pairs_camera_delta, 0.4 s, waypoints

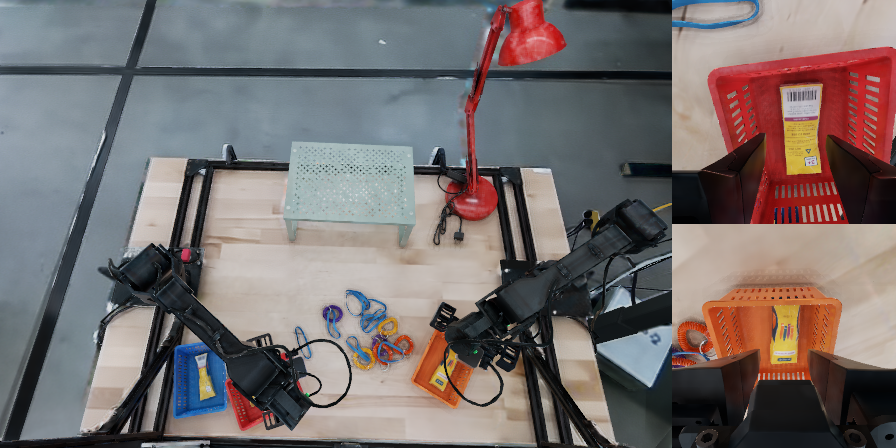R 283 280 898, -13 62 77, 85 48 -24, 38. L -142 350 884, -3 42 91, 31 87 -39, 40. Camera 1019, 1 -43 -90

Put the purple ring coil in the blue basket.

R: position x=+0 y=+0 z=+0 rotation rx=+0.0 ry=+0.1 rz=-0.1 grip=+1 | L: position x=+83 y=-73 z=+23 rotation rx=+0.0 ry=+11.1 rz=+23.3
